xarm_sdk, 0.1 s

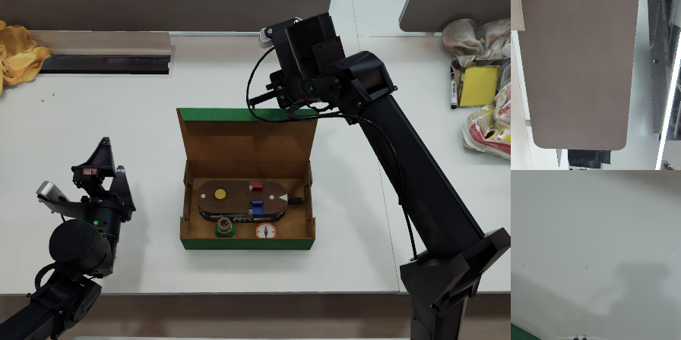R 471 -49 267, 57 30 -76, 45 -89 -2, 0. L 336 234 227, 100 3 -2, 2 -1 100, 81. Camera -2 -2 848, 46 -1 -89, 1 -100 1
right.set_servo_cartesian([470.8, -48.9, 266.8, -178.9, -40.2, 26.2])
right.set_gripper_position(0)
left.set_servo_cartesian([335.9, 234.0, 227.2, 91.1, -0.3, 91.7])
left.set_gripper_position(786)

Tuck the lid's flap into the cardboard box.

right.set_servo_cartesian([472.3, -52.4, 266.8, -179.5, -40.1, 25.5])
left.set_servo_cartesian([335.2, 239.0, 226.1, 92.1, -0.2, 90.6])
left.set_gripper_position(850)
